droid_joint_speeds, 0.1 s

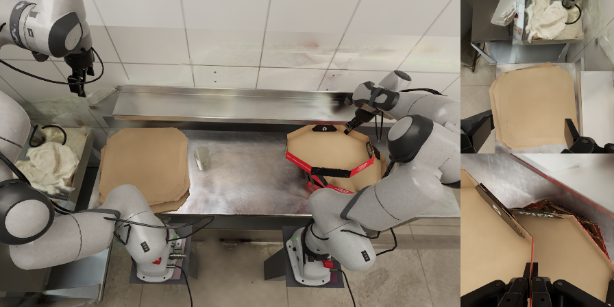R joints -65 24 41 -118 -10 128 -52, 504 -528 252, -6 18 -98, 52 -84 -18, 4. L joints -55 -41 47 -111 44 79 -97, 410 509 619, 1 26 -97, 100 -3 0, 88. Camera -179 39 1284, 47 -1 -88, 2 -100 2

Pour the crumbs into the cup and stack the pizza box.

[-0.23, 0.37, 0.02, 0.32, 0.16, 0.01, -0.72, 1.00, 0.00, 0.00, 0.00, 0.00, 0.00, 0.00, 0.00, 0.00]
